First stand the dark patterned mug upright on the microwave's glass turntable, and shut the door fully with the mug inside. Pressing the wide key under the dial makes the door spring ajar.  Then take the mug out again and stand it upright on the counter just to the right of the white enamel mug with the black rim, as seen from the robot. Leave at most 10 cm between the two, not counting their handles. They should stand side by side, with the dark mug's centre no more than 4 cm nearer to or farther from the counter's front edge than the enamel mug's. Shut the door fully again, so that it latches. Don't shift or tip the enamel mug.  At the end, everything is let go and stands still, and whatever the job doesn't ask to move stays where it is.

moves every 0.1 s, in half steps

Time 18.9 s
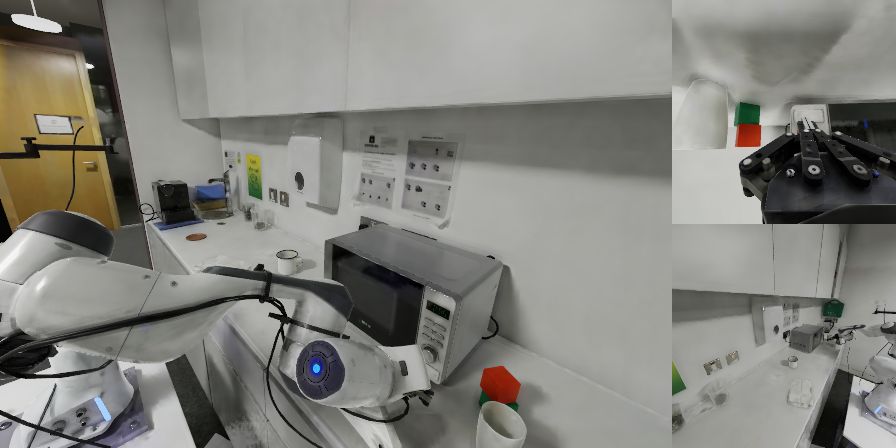C518 R552622368562560552436500577000e403548332

R528520524
R526516523
R521512519
R518508515
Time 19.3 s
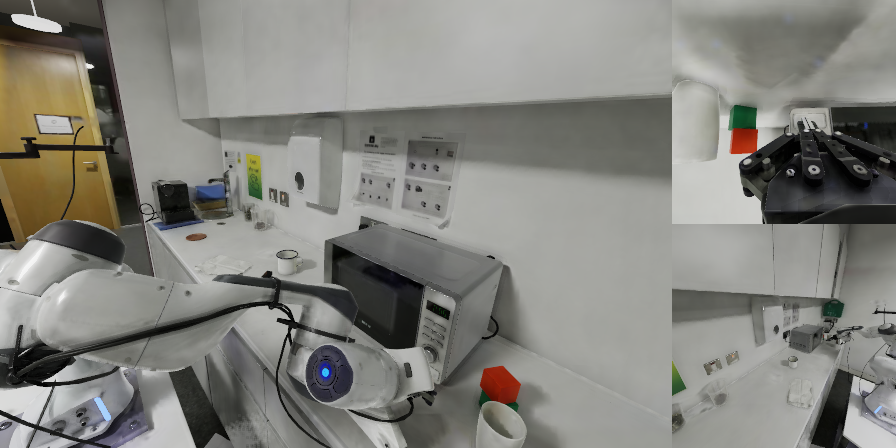C518 R554625371562559552435500576000e406552332

R516508514504498497500
R516508512
R516508512
R514506510
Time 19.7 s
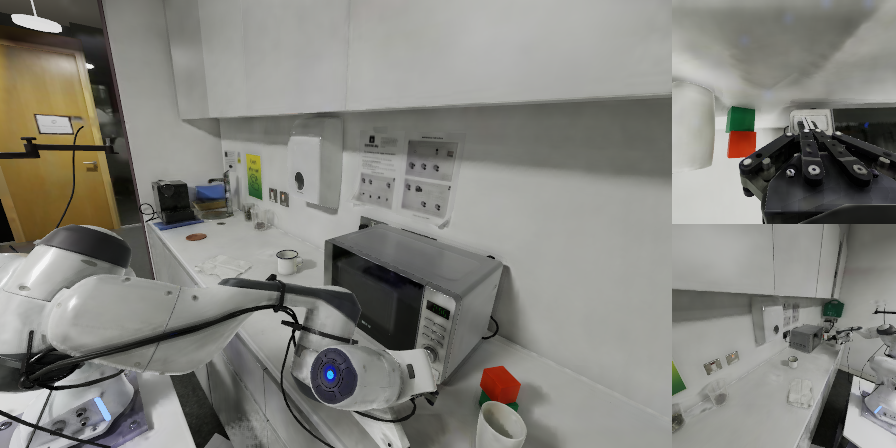C518 R556627373562558553435499576000e407553333

R509502509
R507498505
R505496503
R504496501
R502496502
R503496504
R503496504
R503496504
R503496504
R503496504
R503496504
R501498504
hold
